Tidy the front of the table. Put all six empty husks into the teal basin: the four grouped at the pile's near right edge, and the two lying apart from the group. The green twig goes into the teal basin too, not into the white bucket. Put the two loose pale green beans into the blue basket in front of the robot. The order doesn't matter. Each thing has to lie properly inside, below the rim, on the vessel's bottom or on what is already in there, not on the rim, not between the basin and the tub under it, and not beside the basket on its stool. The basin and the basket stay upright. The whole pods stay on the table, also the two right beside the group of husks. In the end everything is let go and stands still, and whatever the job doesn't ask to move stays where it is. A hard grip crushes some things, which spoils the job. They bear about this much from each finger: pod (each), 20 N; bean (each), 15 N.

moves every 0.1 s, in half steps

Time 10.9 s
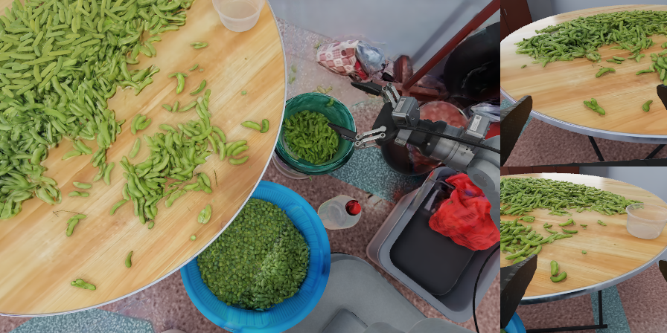C577 R542653316416529546548501587100e661662213 L422654195450529582585498552101e531663085

R482502502500500500460
R463504502500500500460
R438508500500496497460e511490569
R424512501500494494460e513482596
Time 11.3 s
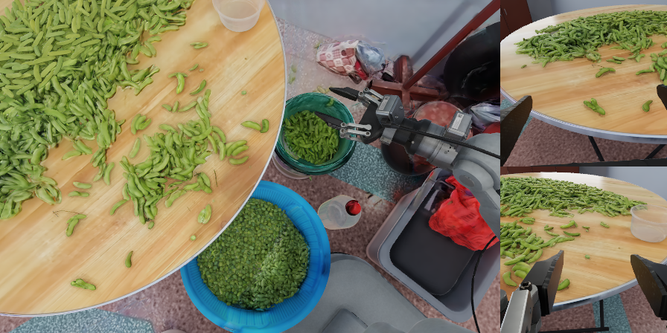C577 R536653317417530546549501587060e661662220 L422654195450529582585498552101e531663085

R409522499496486486467
R402530501495482482479
R407530505493476475492e485448672
R412540502489470471500e490400690
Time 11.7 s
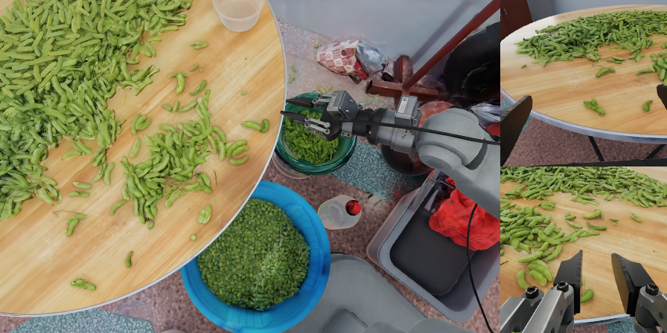C577 R517659316416542534537499593028e659657248 L422654195450529582585498552101e531663085

R434546510488470465500
R451554512488474462500
R465554514487478461500e455336642
R475556513484482458500e435326622
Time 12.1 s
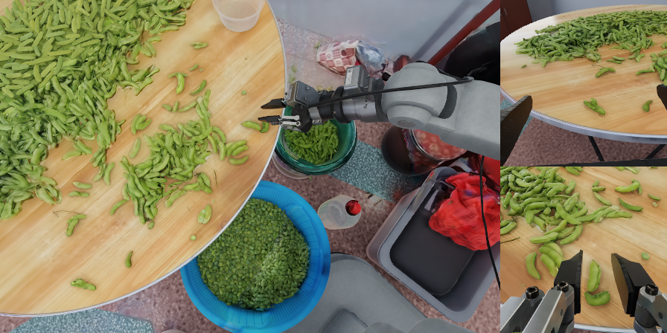C577 R505669315425565511516502599027e652629282 L422654195450529582585498552101e531663085

R488562513482492451500e415304609
R497568519480500442500e382268606
R514570532484514437500e366242594
R534572552489524428500e351224581
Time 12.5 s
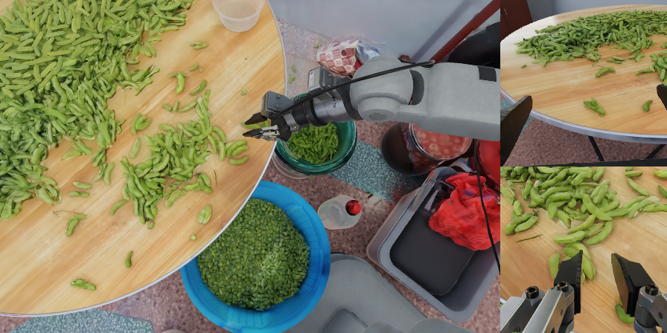C577 R497675306432573498509511599027e641615294 L422654195450529582585498552101e531663085

R553566572496532427500e357230562
R573558595503538428500e368238542
R588544617514540434500e389258521
R594526628518540444500e415290501
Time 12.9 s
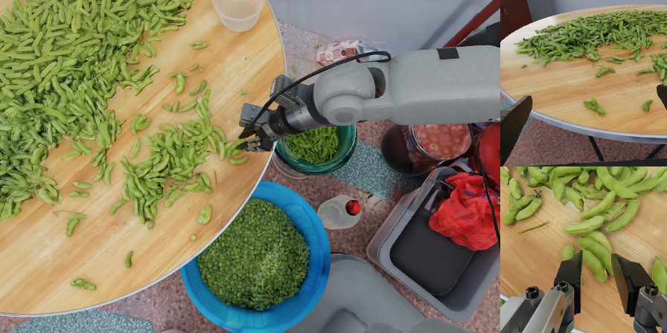C577 R496684304450587497518514597027e625595302 L422654195450529582585498552101e531663085

R584508616518532459500e449346491
R557494584513520480500e480414487
R520494534507506495500
hold
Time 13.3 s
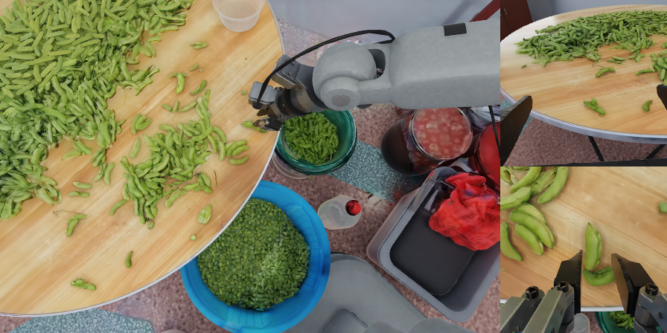C577 R505685317462592508530504595027e619579301 L422654195450529582585498552101e531663085

hold
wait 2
R492516500
R486528504
R492528503
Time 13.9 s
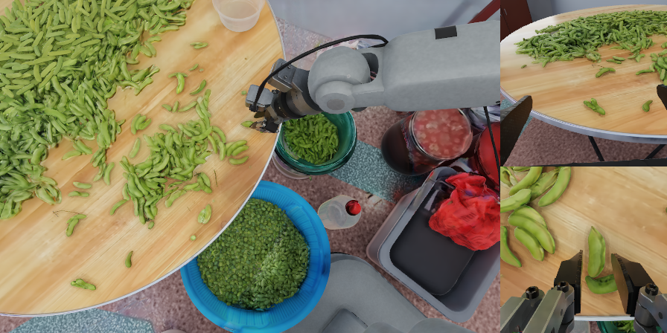C577 R503687317462592508530504595027e618579301 L422654195450529582585498552101e531663085

R493524505e466472499
R493522505e460464496
R499520507
R502514507
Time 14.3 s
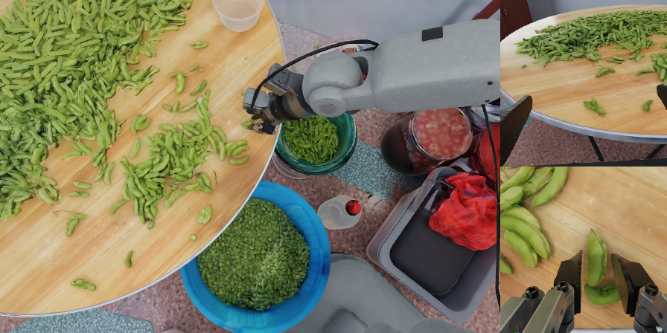C577 R502691317462592509530503595027e612575301 L422654195450529582585498552101e531663085

R501512501e477478495
R500514500e471474496
R502512504
R502512504
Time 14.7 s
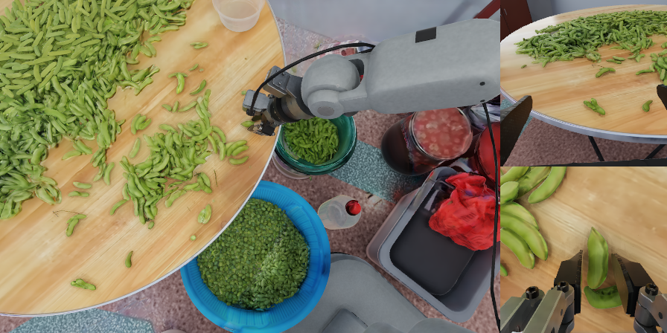C577 R502694317462592509530503595027e608571301 L422654195450529582585498552101e531663085

R501512501
R503510500e481484497
R503508500e483484495
R508508500
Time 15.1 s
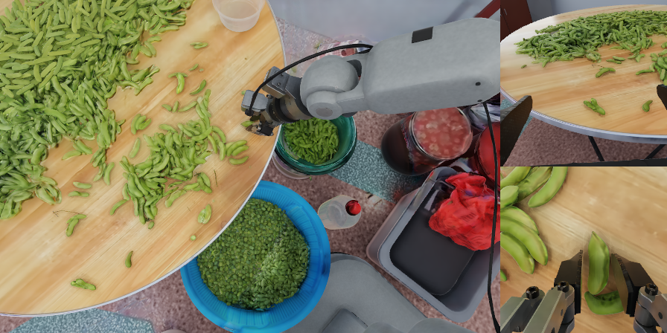C577 R501694317461592509530503595027e606570300 L422654195450529582585498552101e531663085

R508508500
R508508500
R508508500
R508508500
R508506500
R508506500
R507506501
R506506500
R506506500
R506506500
R506502500
R506498500
R506498500499500499495
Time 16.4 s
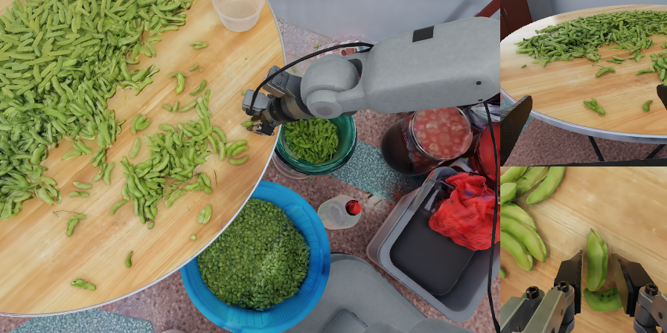C577 R501694317462592508530504595027e606569300 L422654195450529582585498552101e531663085

R503498500500500500495e493488496
R500498500500502500492e493490496
R499498499500500500492
R499498499500500500492
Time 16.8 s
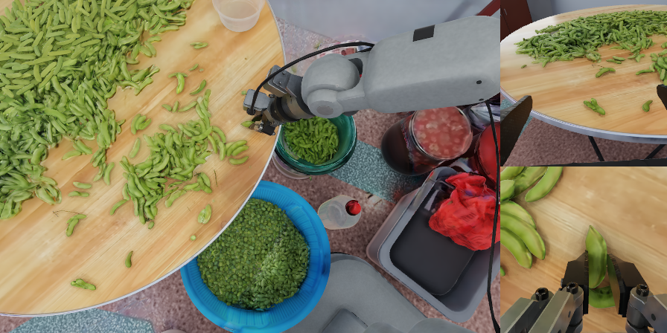C577 R502694317462592508531504595018e605568300 L422654195450529582585498552101e531663085

R497498500500500500492
R497498500501500501493
R496498499501500501494
R496498499500500500495
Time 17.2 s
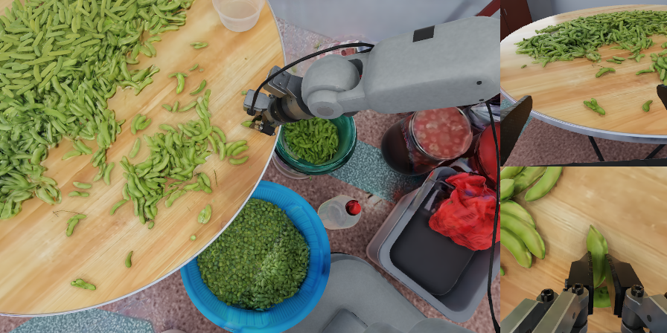C577 R502694318462592509531504595014e605568300 L422654195450529582585498552101e531663085

R497498500500500500495
R497498500500500500506
R500486500
R504474498
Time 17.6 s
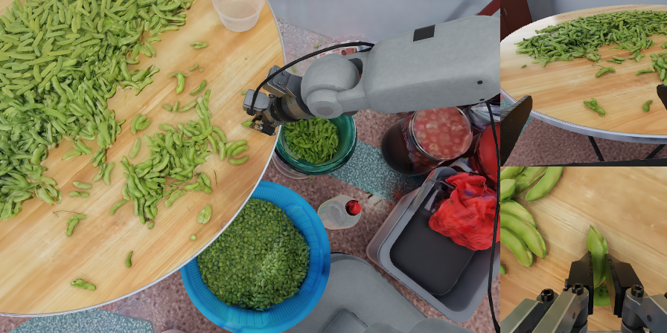C577 R502693317463592509531503595014e606567299 L422654195450529582585498552101e531663085

R508448497
R514430494e530452473
R506450497e516462479
R503480500
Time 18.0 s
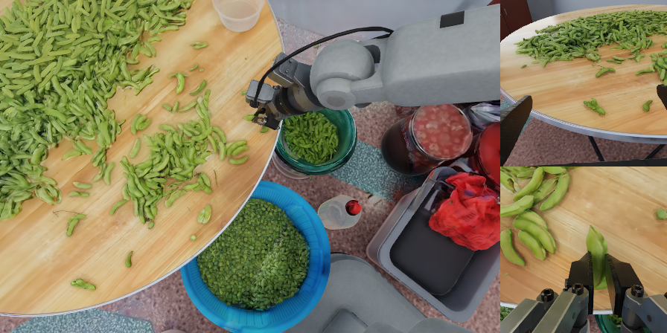C577 R504683317462592509531504595014e609562296 L422654195450529582585498552101e531663085

R506502497
hold
hold
hold
R512496505500492500500
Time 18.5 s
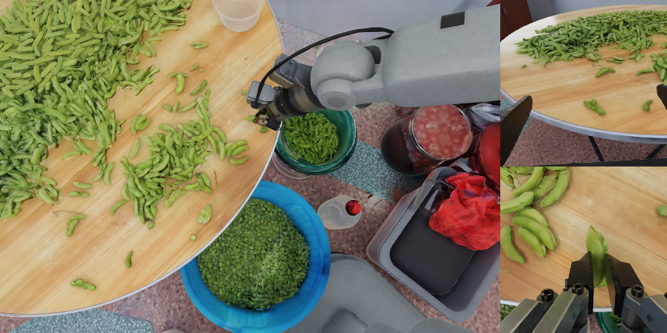C577 R504683316462592508529504596014e610561296 L422654195450529582585498552101e531663085

R522492512499482499500
R540490528500474497500e515480487
R547488537500470497500e510472482
R563492546503464497500
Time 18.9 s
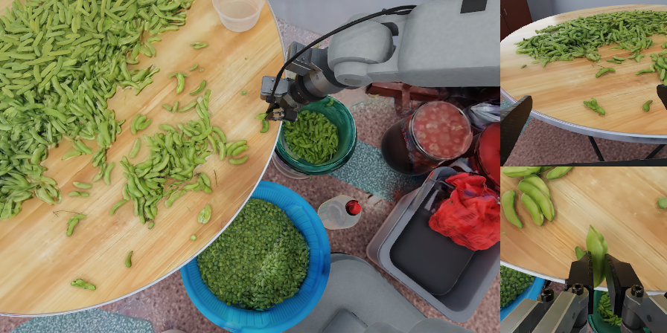C577 R513682319463593498508505600014e613559294 L422654195450529582585498552101e531663085

R568494550501460499500
R576506553501460499500
R578514557504460498500
R585538558504460498500
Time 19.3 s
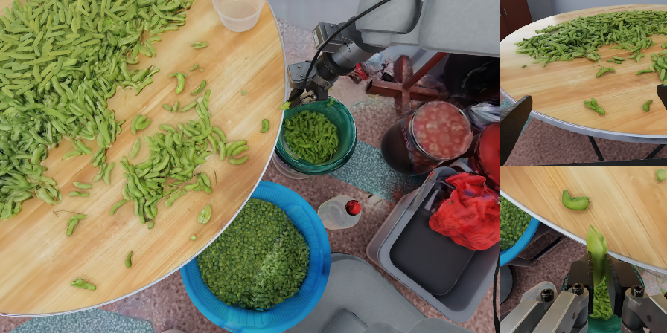C577 R526682326465593488480505598014e616560294 L422654195450529582585498552101e531663085

R589556559506462497500
R591582555507470493500
R582594550510474492500e501556525
R570606539511480491500e501562525
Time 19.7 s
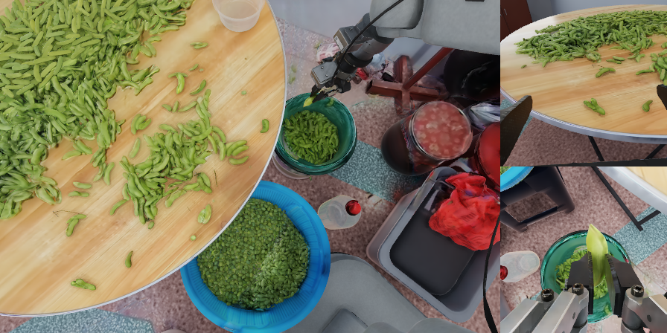C577 R543697336472595485456501590014e616568298 L422654195450529582585498552101e531663085

R557608533511486494500
R544612526514488494500
R545618525514492491500
R538620518514494491500
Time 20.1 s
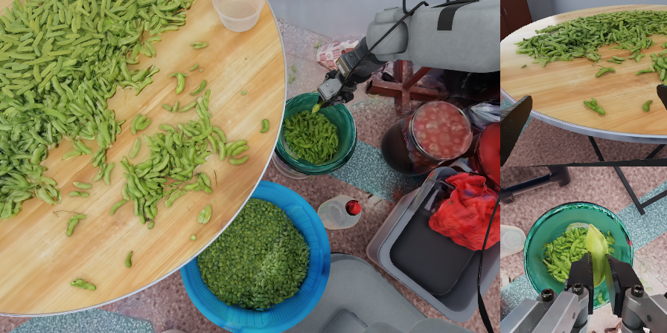C577 R554722343478597493448494585014e611581303 L422654195450529582585498552101e531663085

R535622518515496492500e481570518
R532624513515496492500e484578515
R526624510515498492500
R520624510518500492500
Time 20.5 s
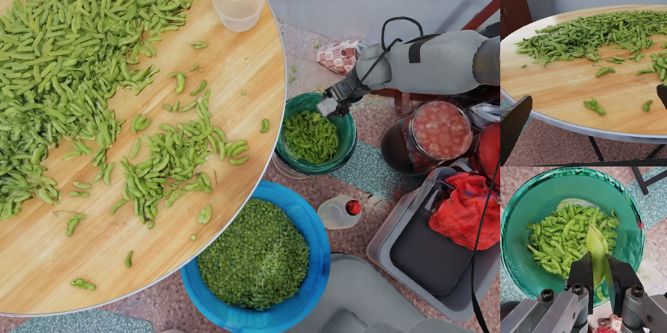C577 R559744346482598503447488584014e607593306 L422654195450529582585498552101e531663085

R519626509518500492500
R522628506517500494500e473598500
R519628506517502494500e477608493
R514626505518502495500
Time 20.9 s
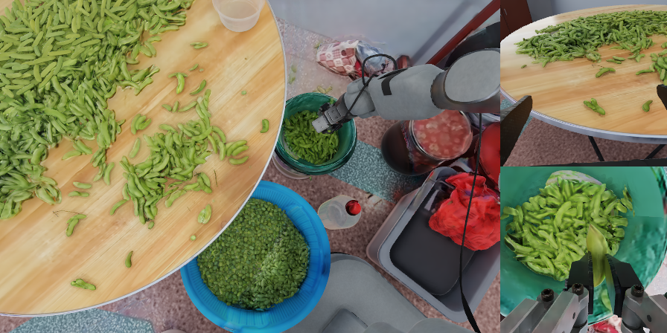C577 R563772348487598517447478582014e599615305 L422654195450529582585498552100e531663085

R509626505519500493500
R512628505519502493500
R512628505518502495500e472634450
R512612505517502496500e483624444
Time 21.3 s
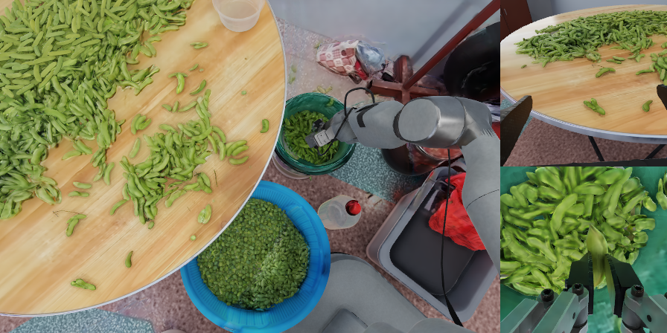C577 R564797349491595530446470579014e591638298 L422654195450529582585498552100e531663085

R512594508517502496500
R508572510514502496500
R503558508513502498500
R503538511508502500500
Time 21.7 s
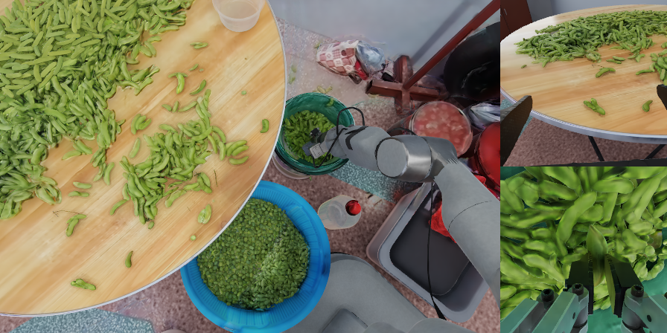C577 R565811349493592538447465577014e587656287 L422654195450529582585498552100e531663085

R503526508506500500500
R503510508
R502504504
hold
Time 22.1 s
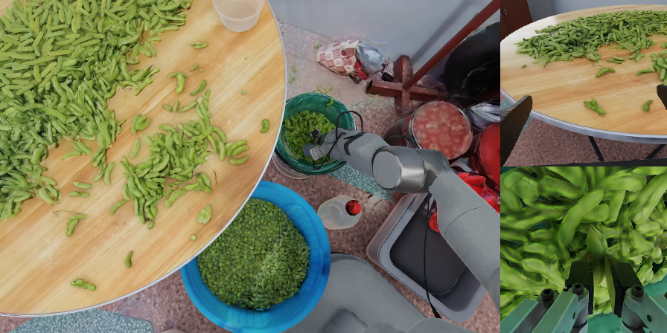C577 R565813350493592539446463576014e587660283 L422654195450529582585498552100e531663085

hold
hold
hold
hold
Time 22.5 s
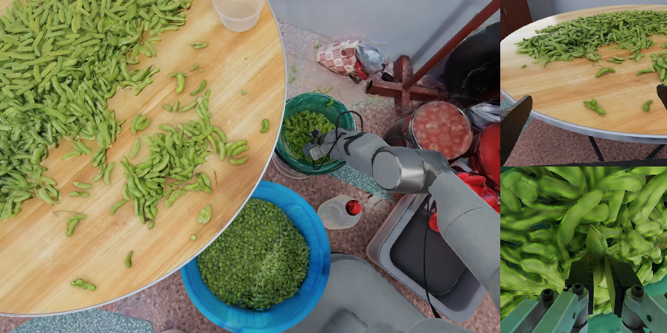C577 R565813350493592540446463576014e587661283 L422654195450529582585498552100e531663085

hold
hold
R500500500500500500523
R500500500500500500523
R500500500500500500517
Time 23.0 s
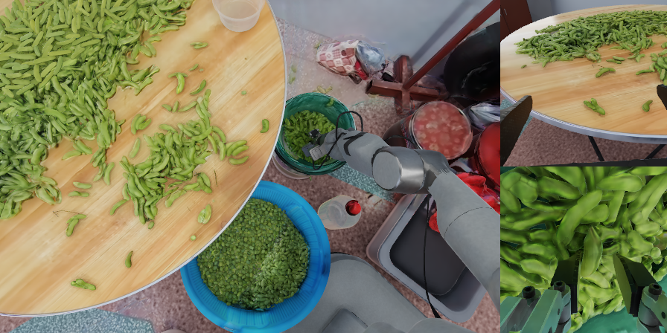C577 R565813350493592540446463576033e587660283 L422654195450529582585498552100e531663085

R500500500500500500505
hold
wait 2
R499476499497500500500
R499452499493500502500
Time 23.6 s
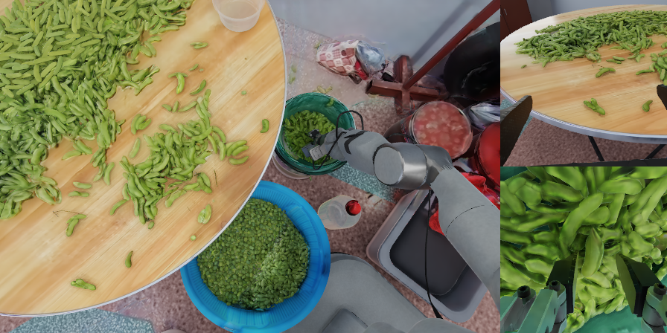C577 R565811349493592538447464577035e587656287 L422654195450529582585498552100e531663085

R496418502490498502500
R496402496487498502500
R488384489483496504500
R488374484480496504500
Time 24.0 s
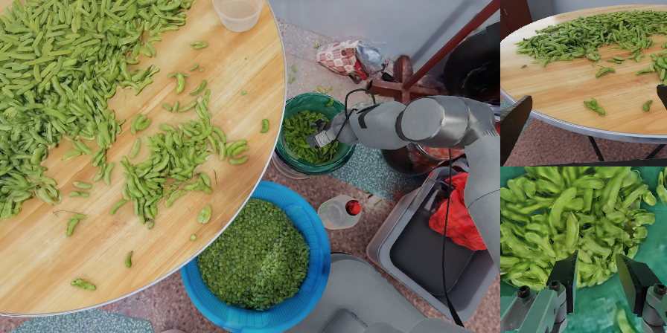C577 R564790349491595529447471579035e594633300 L422654195450529582585498552100e531663085

R488366486480496504500e576376539
R487366485482494502500e583390524
R478366486482496505500
R471366484483494506500
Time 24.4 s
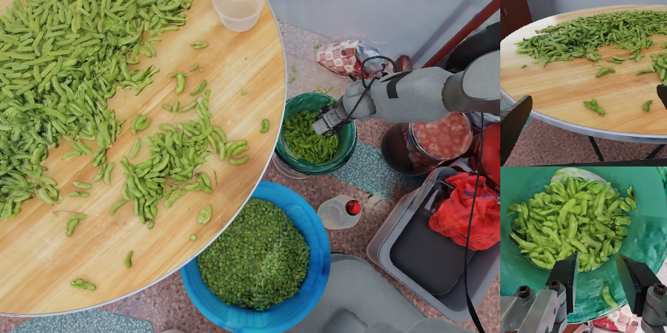C577 R563764346489598515444481581035e608611305 L422654195450529582585498552100e531663085

R475366486485492505500
R481368483483492504500
R474368481483490504500e569448484
R474370481485490505500e568462481
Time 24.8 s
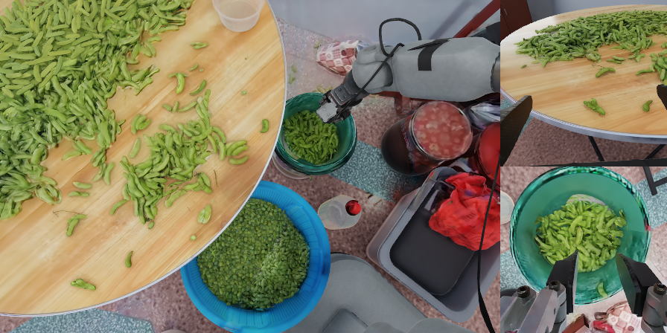C577 R560738342487599501440491579035e620597304 L422654195450529582585498552100e531663085

R463370478486492506500
R458372475486488506500
R452376467485486505500
R451378464486486506500e524484489
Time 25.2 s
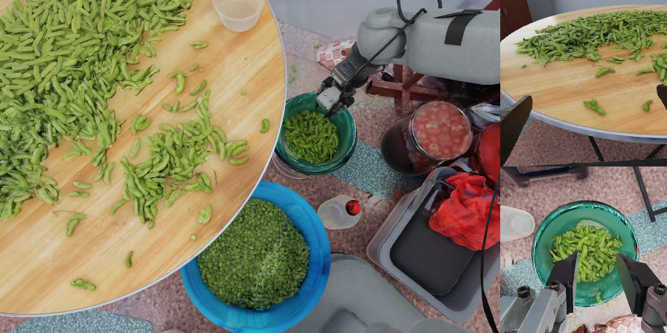C577 R553717336485598490435498576035e626590301 L422654195450529582585498552100e531663085

R444386455486486506500e517490494
R438392449489484506500
R429404438489482506500
R422412432490482505500
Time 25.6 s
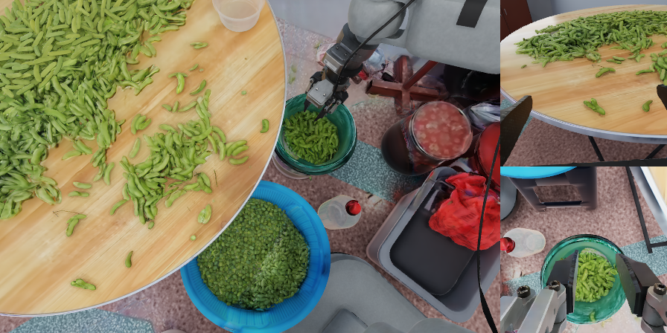C577 R542695325484596478427503568035e627587301 L422654195450529582585498552100e531663085

R417430425492482503500
R412442418493480505500e458492511
R412456412493480505500e451498512
R409468410493482505500
